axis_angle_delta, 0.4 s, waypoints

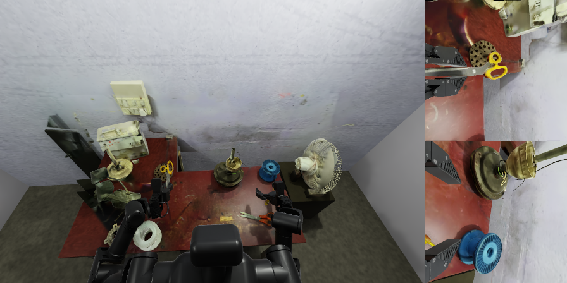R 478 -348 121, 78 21 -59, 26 -97 0, 108. L 487 257 149, 76 1 -65, 2 -100 1, 20. Camera -41 23 1160, 66 -4 -75, -4 -100 3

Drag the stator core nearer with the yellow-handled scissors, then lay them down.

left position: -0.7 -6.0 -7.5; rotation: -0.01 -0.03 -1.00 12.9; gripper: 0.0
